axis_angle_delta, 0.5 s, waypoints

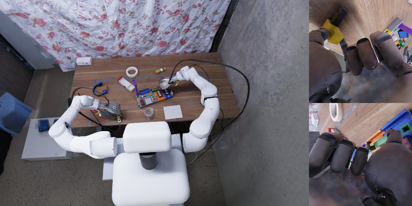R 631 -113 82, 60 21 -77, 24 -97 -8, 51, tips -50 -125 238, -50 -187 243, -20 -140 138, -1 -142 133, 16 -149 128. L 377 266 42, 20 5 -98, 32 -95 2, 19, tips -82 147 212, -82 181 217, -43 152 124, -25 150 119, -8 162 111. Camera -192 -21 1305, 47 -1 -88, -6 -100 -1

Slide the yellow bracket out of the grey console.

right position: 0.0 0.0 0.0; gripper: 5.4; thumb: 0.0 0.0 0.0; index: 0.0 0.0 0.0
left position: 0.1 -0.2 -0.3; rotation: -1.00 -0.02 -0.05 0.6; gripper: 0.0
